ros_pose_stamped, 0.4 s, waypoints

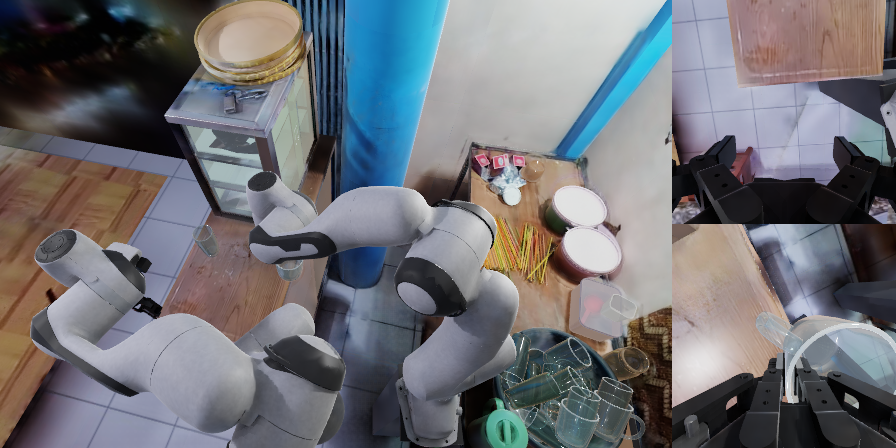R 319 241 219, -5 0 -100, -57 -82 3, 6. L 91 538 335, 2 2 -100, -26 -97 -2, 85. Camera -199 47 1207, 54 3 -84, 5 -100 0
right_pose: {position: {x: 0.3192, y: 0.2410, z: 0.2192}, orientation: {x: 0.954, y: -0.299, z: -0.021, w: 0.008}}
right_gripper: {position: 0.0065}
left_pose: {position: {x: 0.0907, y: 0.5382, z: 0.3353}, orientation: {x: -0.991, y: 0.129, z: -0.009, w: 0.010}}
left_gripper: {position: 0.0849}

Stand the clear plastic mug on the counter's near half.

right_pose: {position: {x: 0.3151, y: 0.3826, z: 0.1970}, orientation: {x: 0.943, y: -0.331, z: -0.013, w: 0.028}}
right_gripper: {position: 0.0000}
left_pose: {position: {x: 0.0907, y: 0.5383, z: 0.3353}, orientation: {x: -0.992, y: 0.129, z: -0.009, w: 0.010}}
